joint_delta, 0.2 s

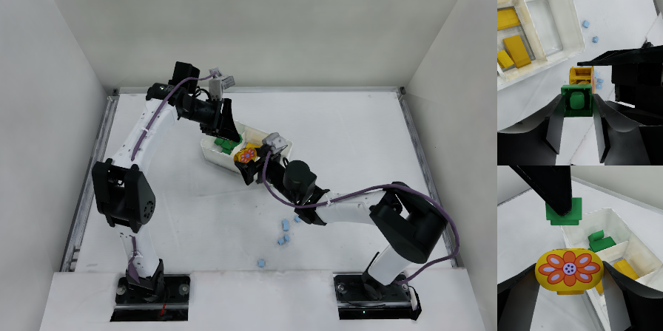R joints 49 94 40 54 6 2, 326 42 190, 73 68 0, 68 -73 -4, 63. L joints -16 108 105 -58 45 2, 366 80 236, 14 -78 -60, -55 -57 61, 31. Camera -173 42 969, 52 -1 -86, -1 -100 0

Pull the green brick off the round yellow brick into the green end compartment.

R504466470488511506459 L520511552443510524469
